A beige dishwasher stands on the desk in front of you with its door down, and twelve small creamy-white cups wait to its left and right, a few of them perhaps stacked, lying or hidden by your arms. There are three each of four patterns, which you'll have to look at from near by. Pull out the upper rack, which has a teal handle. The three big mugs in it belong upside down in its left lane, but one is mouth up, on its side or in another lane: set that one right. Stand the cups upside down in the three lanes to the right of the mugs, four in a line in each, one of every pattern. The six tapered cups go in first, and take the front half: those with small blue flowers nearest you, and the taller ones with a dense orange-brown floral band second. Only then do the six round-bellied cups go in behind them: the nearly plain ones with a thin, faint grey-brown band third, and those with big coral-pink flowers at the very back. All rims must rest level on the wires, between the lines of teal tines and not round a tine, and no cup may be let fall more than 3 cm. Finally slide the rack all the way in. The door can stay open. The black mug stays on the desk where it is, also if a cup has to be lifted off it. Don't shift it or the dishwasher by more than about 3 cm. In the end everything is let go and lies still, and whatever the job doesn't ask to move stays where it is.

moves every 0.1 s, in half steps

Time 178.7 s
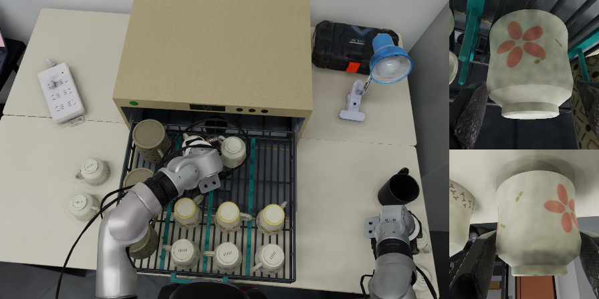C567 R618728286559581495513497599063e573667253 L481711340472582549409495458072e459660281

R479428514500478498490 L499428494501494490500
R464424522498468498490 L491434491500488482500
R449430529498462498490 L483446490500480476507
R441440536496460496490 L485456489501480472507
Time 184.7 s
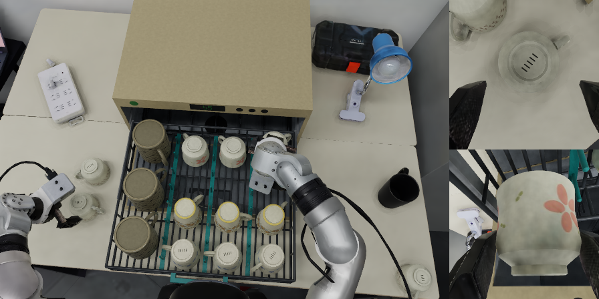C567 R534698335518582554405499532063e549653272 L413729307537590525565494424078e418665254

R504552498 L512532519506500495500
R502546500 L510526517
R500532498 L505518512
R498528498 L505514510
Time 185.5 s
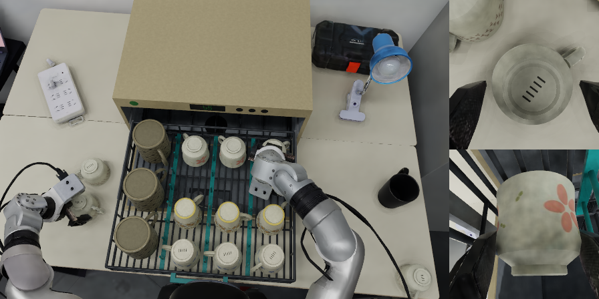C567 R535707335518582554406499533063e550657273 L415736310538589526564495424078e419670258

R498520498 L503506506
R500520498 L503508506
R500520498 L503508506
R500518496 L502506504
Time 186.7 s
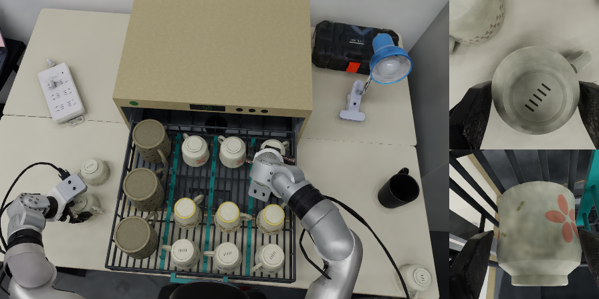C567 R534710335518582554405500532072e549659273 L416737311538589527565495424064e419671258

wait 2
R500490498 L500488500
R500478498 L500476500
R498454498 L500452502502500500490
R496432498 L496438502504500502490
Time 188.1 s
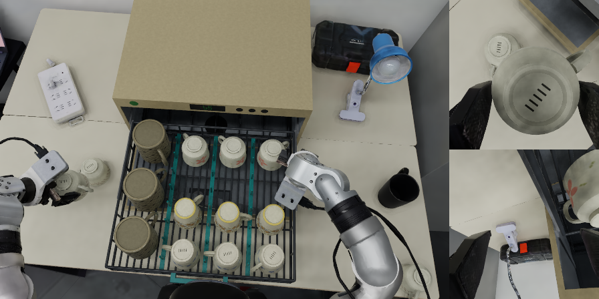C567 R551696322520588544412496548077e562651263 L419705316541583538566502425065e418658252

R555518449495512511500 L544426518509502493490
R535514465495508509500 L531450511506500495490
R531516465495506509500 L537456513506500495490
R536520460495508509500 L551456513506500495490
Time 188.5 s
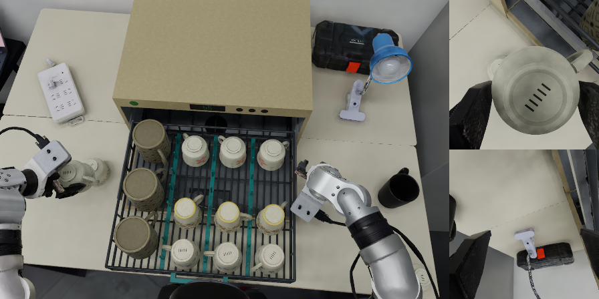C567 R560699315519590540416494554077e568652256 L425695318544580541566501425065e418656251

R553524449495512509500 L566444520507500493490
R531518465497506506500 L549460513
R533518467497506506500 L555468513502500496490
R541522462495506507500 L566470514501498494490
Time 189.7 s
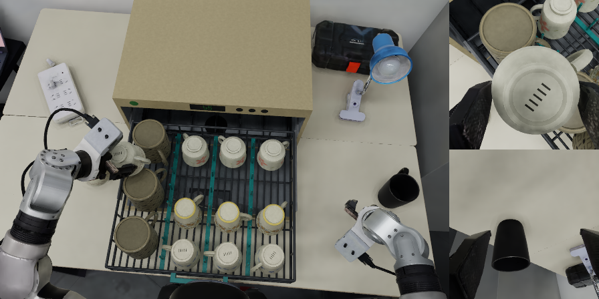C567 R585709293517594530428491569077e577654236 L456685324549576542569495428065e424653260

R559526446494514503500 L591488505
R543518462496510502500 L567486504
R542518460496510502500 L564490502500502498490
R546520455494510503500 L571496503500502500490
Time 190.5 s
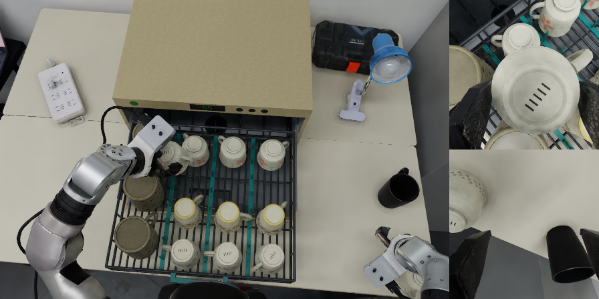C567 R600715277519596523438493578077e577654229 L480687325549578538568492428065e434654271

R558522438492518501500 L586508496496506504490
R544518454494512501500 L558500496e534488517
R538514458494512501500 L556502497501504506490e538484514
R540514454494512499500 L564508496499506508490
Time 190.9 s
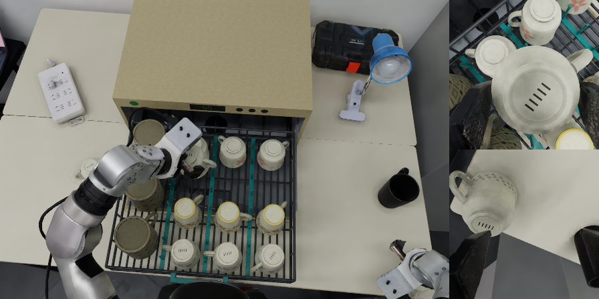C567 R607717270520596519444495583077e577654228 L491690324547581534567492426065e441653275

R543514448492514499500 L578520493495508511490
R534512459492512499500 L556510495497504508490
R525508469494510501500 L542506496499504510490
R516506476496506500500 L536506495499504510490
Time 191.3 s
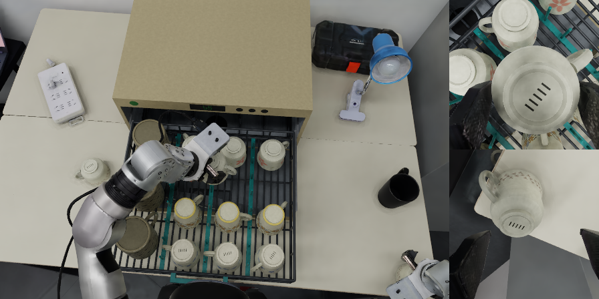C567 R612718264521596515449498586077e577655228 L501695322544585528565492424065e451653279

R514506479496506500500 L538506494499506510490
R512506481496506500500 L528504497501504510490
R512506481496506500500 L522500498503504510490
R509506485 L516498500505504508490
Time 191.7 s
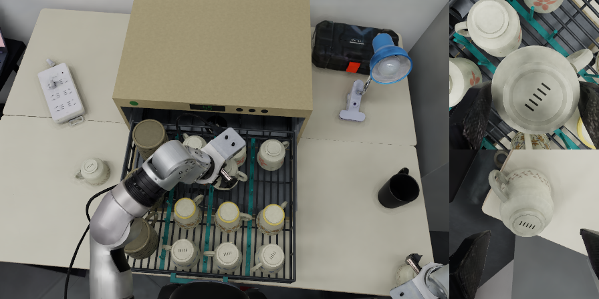C567 R614718263521597515450498587077e577655228 L506698320541588524563492423065e457653280

R507506487 L514498501505504508490
R505506487 L514498501505504508490
R503504490 L516498500503504508490
R503504490 L514496501503504508490
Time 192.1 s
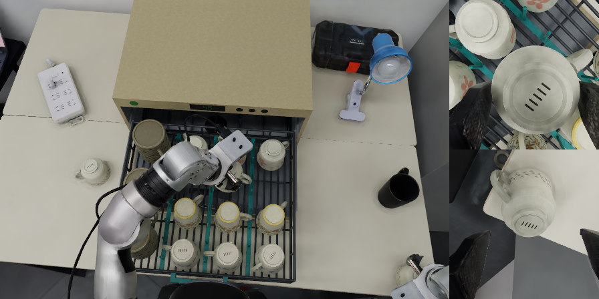C567 R614719262521597515451498587077e577655228 L509699319538590522562493421065e461653280

R503504490 L508494503505502506490
R503504492 L503492506506502503490
R503504494 L501490506506502501490
R502502496 L502490504506502501490
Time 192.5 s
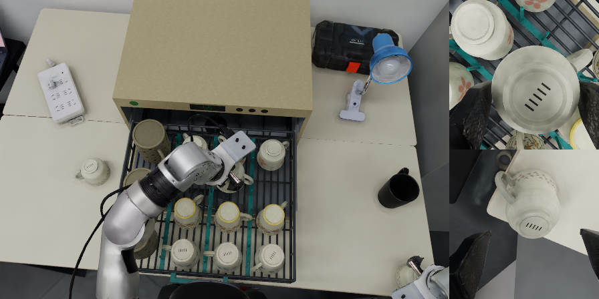C567 R615719261522597513451499587077e577655228 L509700319537590522561494421065e463653280

L502490504506502501490
L502490504506502501490
L502490504
L502492502
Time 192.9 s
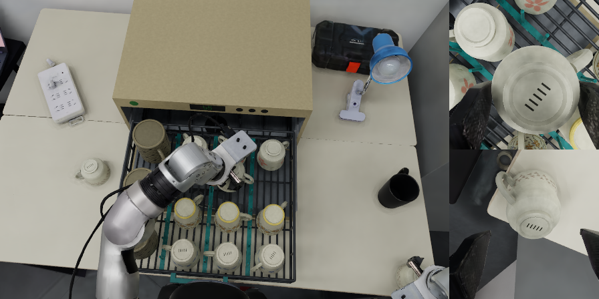C567 R615719261522597513451499587077e577655228 L510699319537590523561495421065e463652280

L500496502
hold
hold
hold
R504514504500500498500 L502518500500492500490
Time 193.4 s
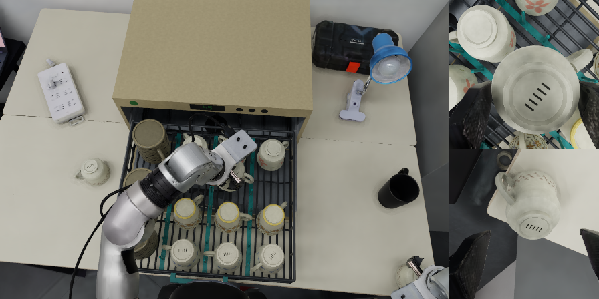C567 R615719261522597513451499587077e577655228 L509699320536590525561498421065e462653280

R509530507502500496500 L504536500500484500490
R513540509 L510548495496486496490
R513538509 L513542493498492496490
R513532507 L512536495
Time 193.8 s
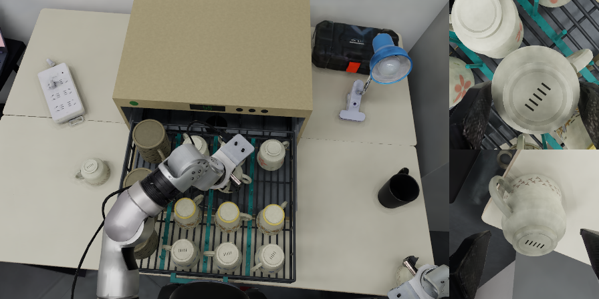C567 R616726262523597513450501587077e578656232 L509706321533590528568498427065e461658281

R510520503 L511524493
R508514503 L508520497e503532506
R508512503 L506518497e503534506
R508514503 L504518498
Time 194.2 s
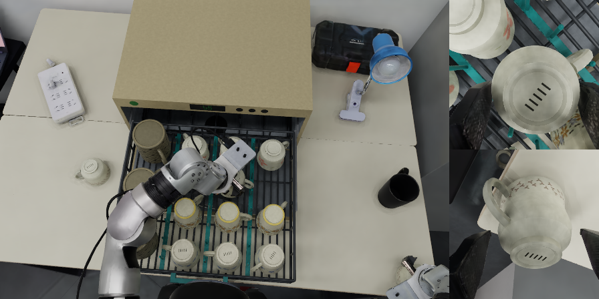C567 R617729263523596513450500587077e578658234 L510711320534590527568496427065e461663282

R508514501 L502512500
R508508501 L506510497
R508508501 L506512497
R508508501 L506514497
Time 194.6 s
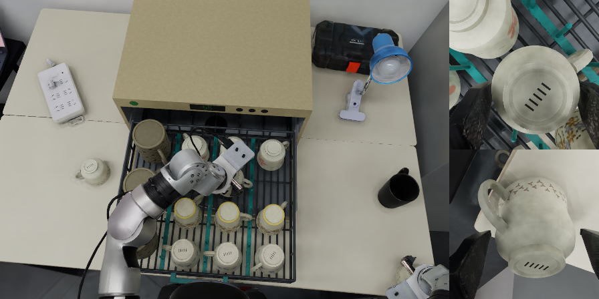C567 R617732263523596513450500587077e578659236 L509712320534590528568497427065e461665282

R508508499 L506512495
R508502499 L506508495
R506500499502502498470 L506504495498500498514e506514501
R504498500502502498470 L506504495498500498509e506514501
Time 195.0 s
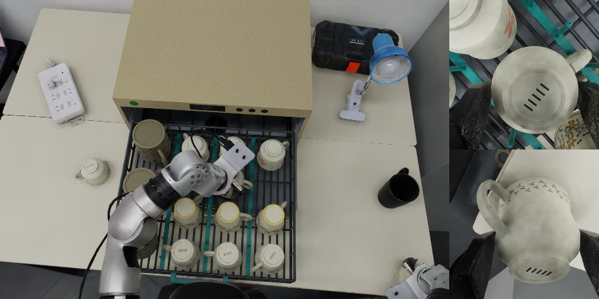C567 R618732263523596514450500587066e578660237 L510713320534590528568496427070e461666282

R504498498502502498481 L504502496498500500506
R502500498500502500482 L500504498
R502500500500502500482 L500504496
R502500500500502500482 L502504496
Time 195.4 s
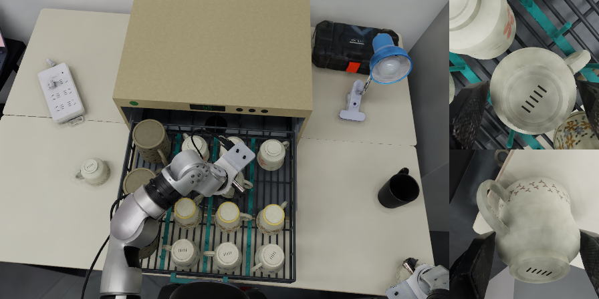C567 R618732263523596514451499587065e578660237 L510714320534590527568496427073e461667282

hold
hold
hold
hold
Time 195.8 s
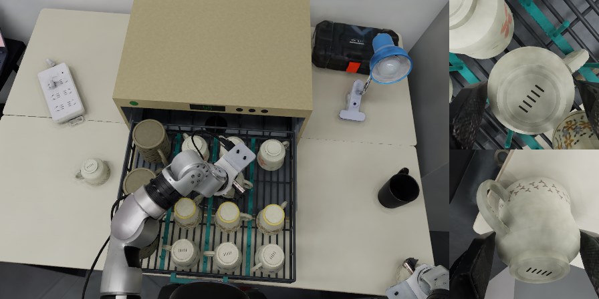C567 R618732263523596514451499587065e578660237 L510714320534590527568496427073e461667282

hold
L500488500
L498476500
L498452500
L500436498
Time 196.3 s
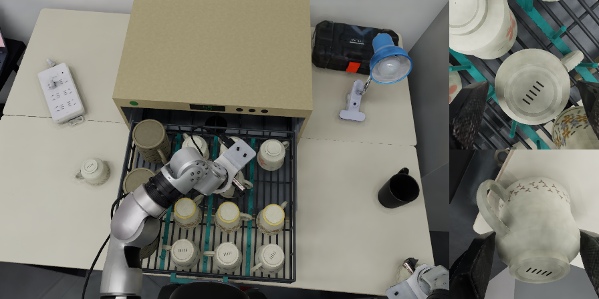C567 R618732263523596514451499587066e578660237 L510709320533590528568498427073e462664282

L489418509501492492500
L478410520501486486500
L461406538502476476505
L444410550505470471505
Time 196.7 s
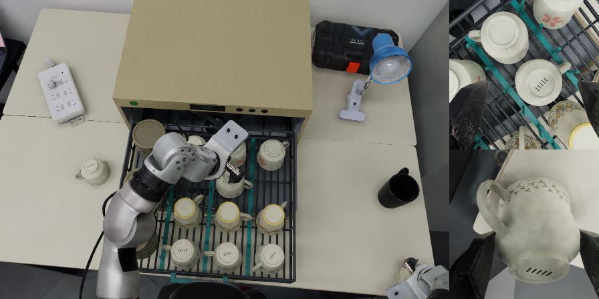C567 R618732263523596514451499587066e578660237 L506692325539586533574491433076e460655280

L431432551507470471500
L432448543509474473500
L445460533510480477500
L442474526510482479500
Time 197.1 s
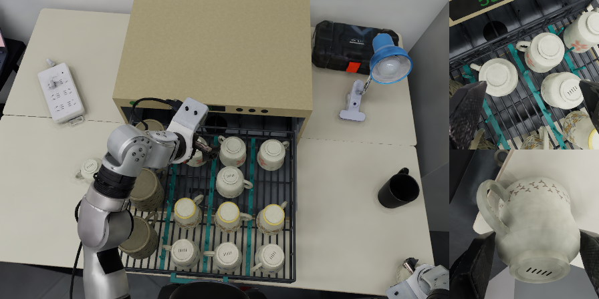C567 R618732263524596514451499587065e578660237 L493683333545578544583483446077e451654279

L438482522510484479500
L430486523512484477500
L461486514511492485500
L459494510511492487500
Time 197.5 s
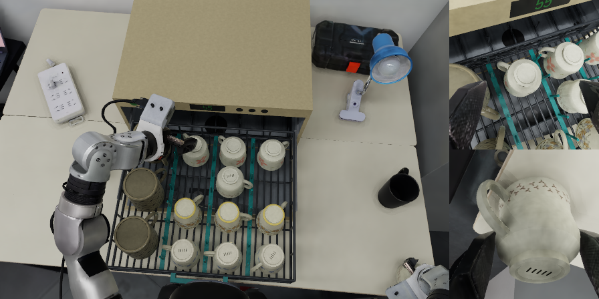C567 R618732263524596514451499587066e578660237 L482682337548571552585477453077e440658276

L447504509511492489500
L425510511513488485500
L453500509511494489500
L452504507511494491500e468526481
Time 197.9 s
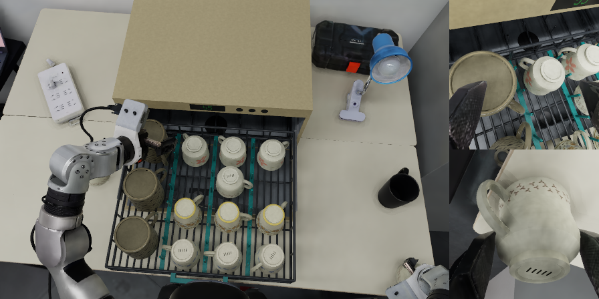C567 R618732263524596514451499587066e578660237 L471684338549565558586473457077e432662272

L446512503509494493500e465528475
L422518503511488493500
L448502505512492495500
L452508503512496497500
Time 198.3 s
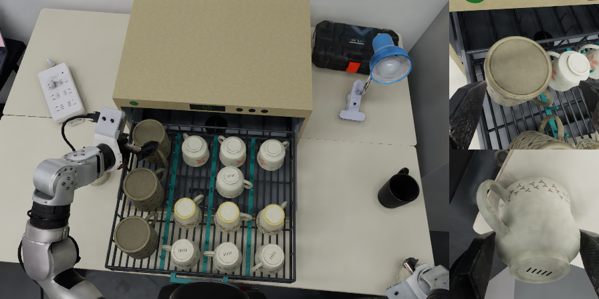C567 R618732263524596514451499587066e578660237 L460688338548562562587472460077e426666267

L446518499510496497500
L423528497510492499500
L452512501510496499500
L454512500510496501500
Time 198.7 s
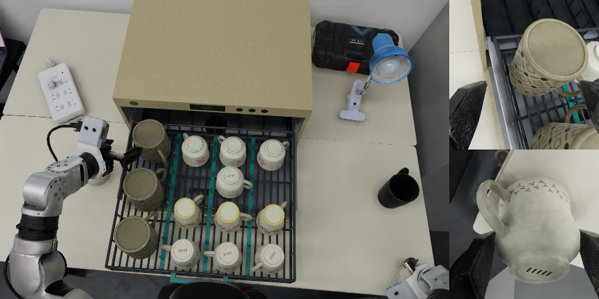C567 R618732263524596514451499587066e578660237 L450694337547559565588472462077e421669261

L445522495510496503500
L427534491509494505500
L449516497510498503500
L454516498509498505500
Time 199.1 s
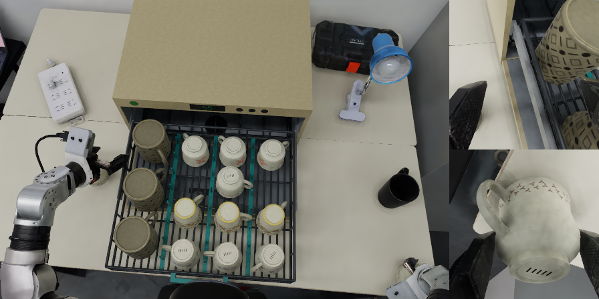C567 R618732263524596514451499587066e578660237 L441700336544559568589475463077e418670256

L443528493507498507500
L429540489505496510500
L445526493505498508500
L447528493503498512500
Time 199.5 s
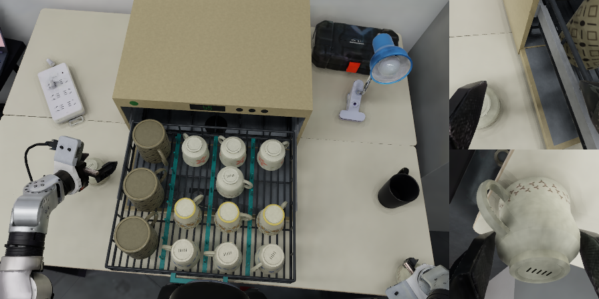C567 R618732263524596514451499587066e578660237 L433706334542559569591478464077e417671253

L443540489502498516500
L432552484500498518500
L447536489499498514500
L455530490499500514500
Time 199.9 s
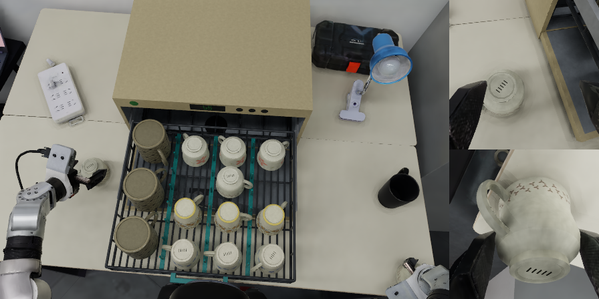C567 R618732263524596514451499587066e578660237 L424714332537562569592485464077e416673252

L463534489497500514500
L461536490495500515500
L467528491495500513500
L469524491495500511500
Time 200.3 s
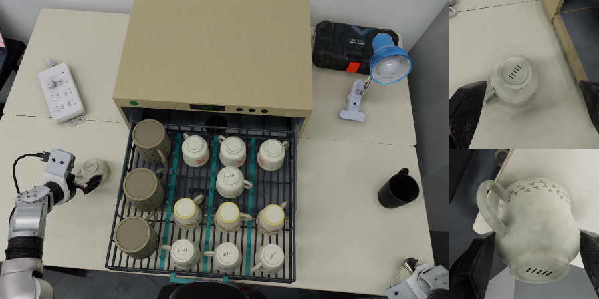C567 R618732263524596514451499587066e578660237 L420720331534566567592490463077e416674252

L475516492499500508500
L479514494499500508500
L481512494499500508500
L481516492497500508500
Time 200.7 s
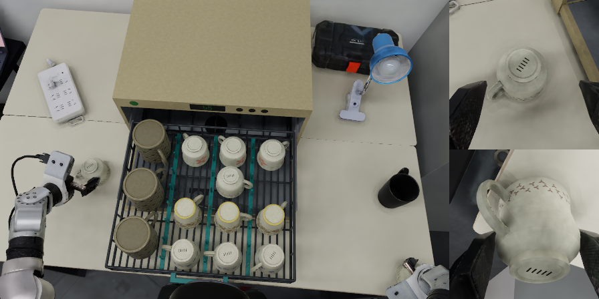C567 R618732263524596514451499587066e578660237 L418722330532568566592493462077e416675252

L479516494497500506500
L479516492497500506500
L483512494497500506500
L487502495
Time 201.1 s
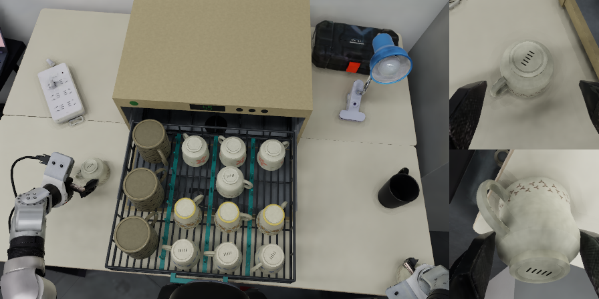C567 R618732263524596514451499587066e578660237 L416724330531569565592494462077e417676253

L489502495
L489500495
L490500497
L490500497
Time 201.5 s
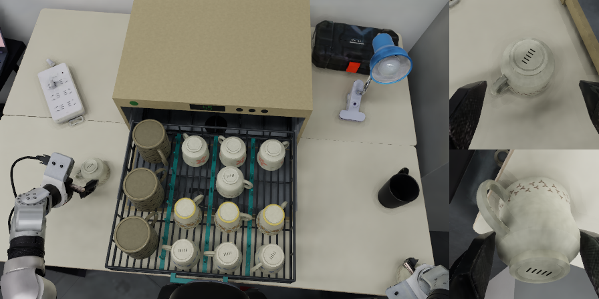C567 R618732263524596514451499587066e578660237 L416724330531570565592495462077e417676253

L492500497
L496500498
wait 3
L501510510502508500500
L504520522502516500500
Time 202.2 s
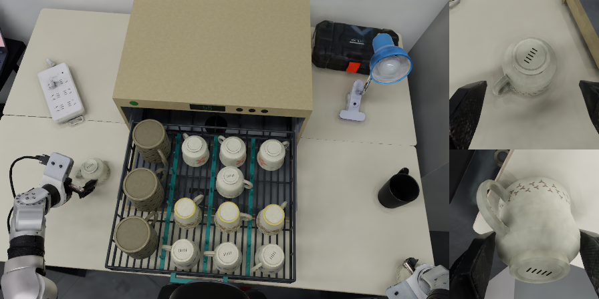C567 R618732263524596514451499587066e578660237 L416725331533569565591495459077e418676254

L505528530502516500500
L502530526500510502500
L500530518498506502500
L501520512
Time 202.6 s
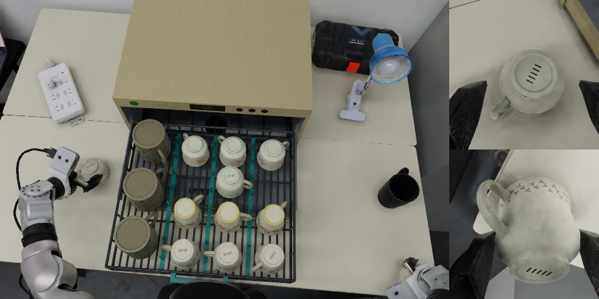C567 R618732263524596514451499587066e578660237 L418729335537568563588495454077e423681262

L503518508
L503516508
L509516511
L507514509
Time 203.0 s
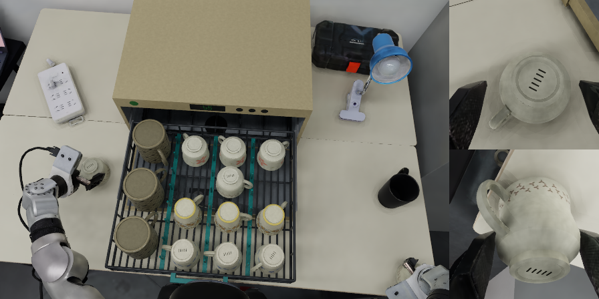C567 R618732263524596514451499587066e578660237 L418731337537568563588495454077e427682266

L507514507
L507514509
L507510507
L502508504
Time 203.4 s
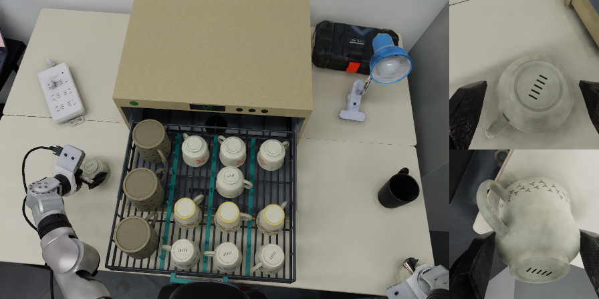C567 R618732263524596514451499587066e578660237 L418733338536568564589495454077e431683269

L502504502498504502470
L506502503498504502470
L507500505500504502481
L507502505500504500485
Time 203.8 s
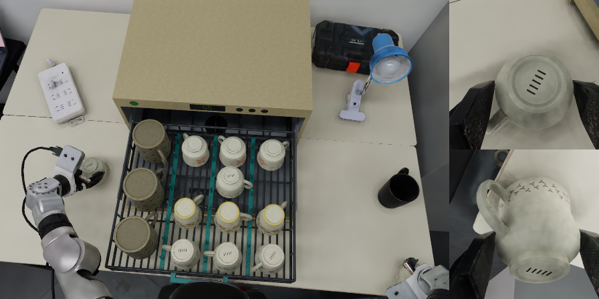C567 R618732263524596514451499587066e578660237 L418733338536568564589496454064e431683270

L506502503500504500485
L504502502498504500485
hold
hold
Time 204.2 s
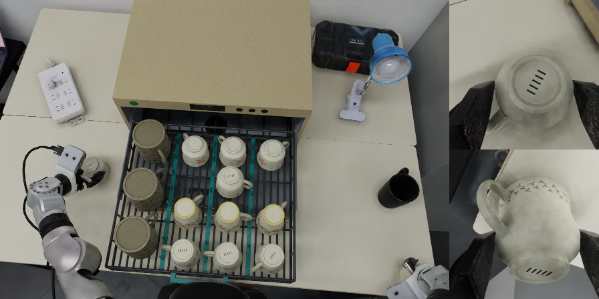C567 R618732263524596514451499587066e578660237 L419733338536568563588497453064e431683270

hold
hold
R500488500 L500492500
R500476500 L500484500
R490454505502498502490 L500474500
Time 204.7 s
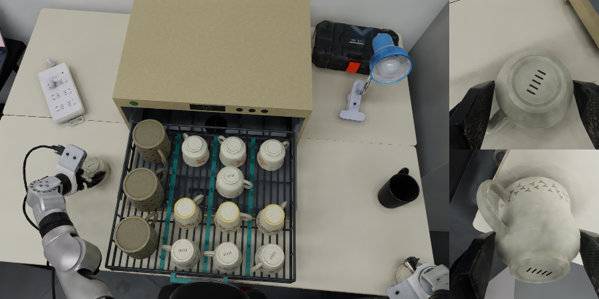C567 R618730264523596515452498588066e578659235 L419733338537569562588496452064e431682270

R485442507502496500490 L496466500
R466440519502494502490 L496462498502500500490e459482466
R453444529502492504490 L504460500501502494490e474482480
R447452535504492504490 L514464503499504490490
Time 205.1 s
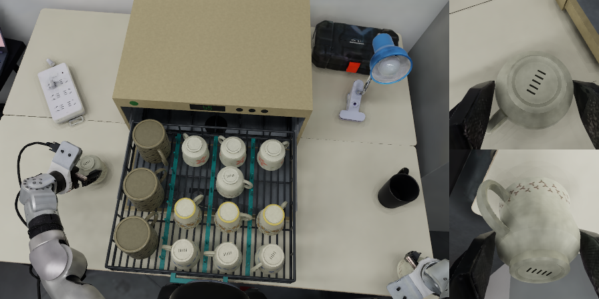C567 R613720266523596516450497587066e578655230 L419727337538570561587495451064e426680266

R444452542505496506490 L506472495497504492490
R438452548505500506490 L503478490497506494490
R435448554505502506490 L503478490500508496490
R452460543506502503490 L503482494500506498490
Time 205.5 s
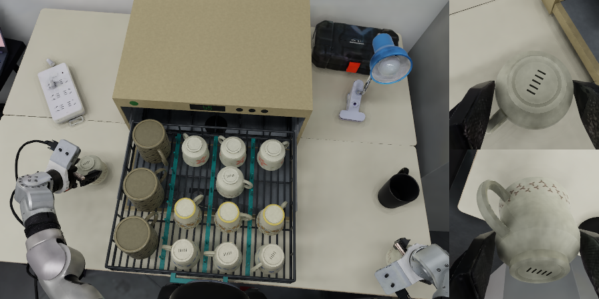C567 R605713272521596516451496587066e577654228 L420725336542570557585491448064e426678266

R450462545504504504490 L507484493502506500490
R444460550504508502490 L509488489502506502490
R433454559504508504490 L513486489504506502490
R446464547506506503490 L516484496506504499490
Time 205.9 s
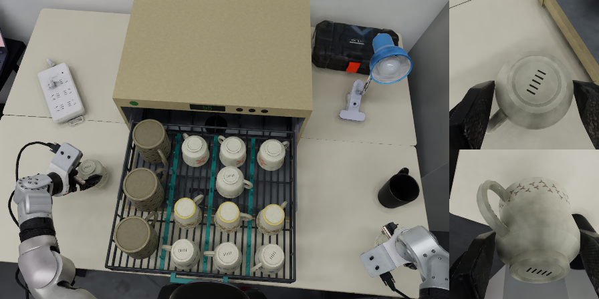C567 R597707279522596515455496589066e577654230 L421725332543573554583493444064e422677262

R446466545504508502490 L509482493508502501490
R440464550502510502490 L501484486510502503490
R427458561502510502490 L494482482512502503490
R446464545504508502490 L501480494512502501490
